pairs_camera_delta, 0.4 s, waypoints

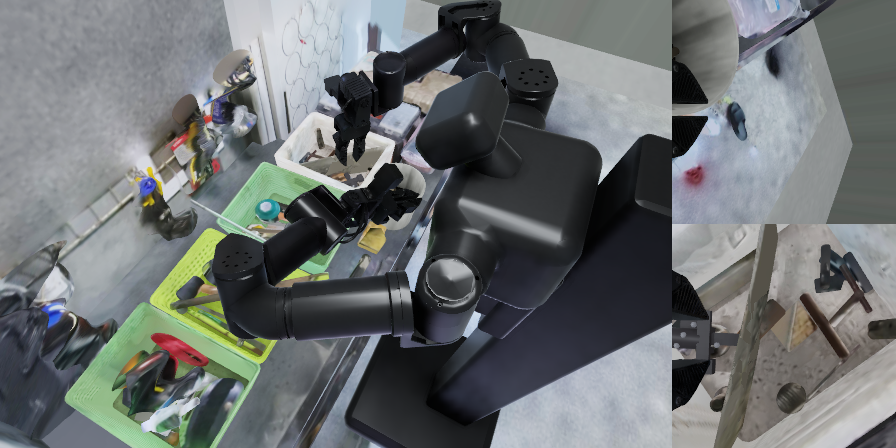R 39 -190 1164, -1 51 86, 90 -37 24, 31. L 207 -64 1057, 76 -13 64, 47 79 -39, 9. Camera 998, 0 -55 -83

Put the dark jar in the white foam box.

R: position x=+50 y=+5 z=-67 rotation rx=+1.1 ry=-6.8 rz=-7.9 grip=+18 | L: grip=-9
